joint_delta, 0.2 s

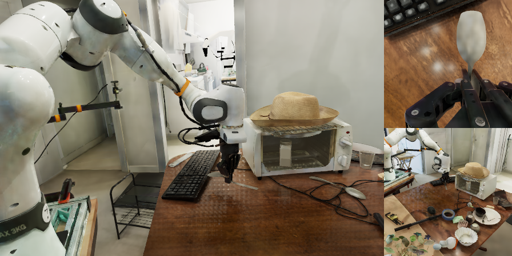R joints 66 58 -43 -101 57 132 46, 552 291 46, -6 4 -100, 81 59 -2, 10. Camera 241 -475 489, 23 93 -28, 96 -26 -8

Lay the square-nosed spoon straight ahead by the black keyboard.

R487538511540510520519490
